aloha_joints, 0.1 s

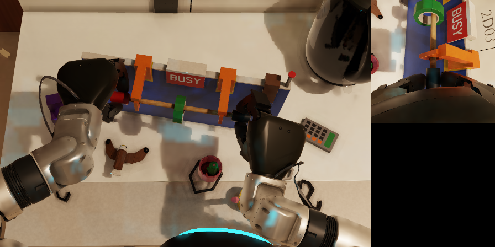R joints -42 -36 61 -27 18 72 -72, 341 -47 175, 63 49 -60, 71 -4 71, 16, tips -29 73 125, -26 97 121, -56 44 54. L joints -53 67 -57 -22 -15 56 13, 355 156 176, 22 -25 -94, 97 -6 24, 17, tips 6 74 129, 2 96 132, 43 41 59. Camera 16 30 871, 40 2 -92, 10 -100 2
[-0.921, 1.173, -1.002, -0.391, -0.262, 0.973, 0.233, 0.17, 0.006, 0.074, 0.129, 0.002, 0.096, 0.132, 0.043, 0.041, 0.059, -0.728, -0.620, 1.071, -0.468, 0.310, 1.249, -1.251, 0.17, -0.029, 0.073, 0.125, -0.026, 0.097, 0.121, -0.056, 0.044, 0.054]

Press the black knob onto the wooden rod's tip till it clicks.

[-0.921, 1.173, -1.002, -0.391, -0.262, 0.973, 0.233, 0.00, 0.006, 0.074, 0.129, 0.002, 0.097, 0.132, 0.043, 0.041, 0.059, -0.728, -0.622, 1.071, -0.468, 0.310, 1.247, -1.251, 0.00, -0.029, 0.073, 0.125, -0.026, 0.097, 0.121, -0.056, 0.044, 0.054]
